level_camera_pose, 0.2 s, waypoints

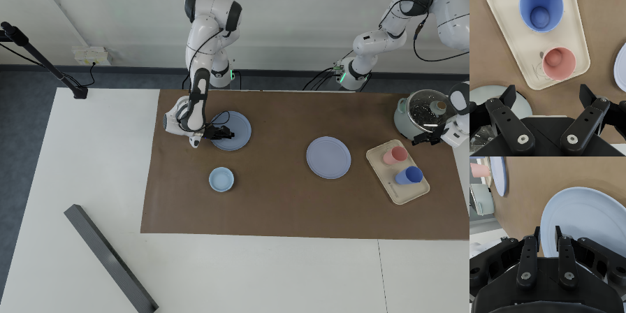R -22 1230 496, 82 57 4, -56 82 -3, 25. L 829 1092 402, -10 100 0, -99 -10 -5, 88. Camera 1300, 0 95 30, 100 0 0
R495808374582557504444582497025 L707773350490600500401490495088

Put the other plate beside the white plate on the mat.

R484808376581558504442581497025
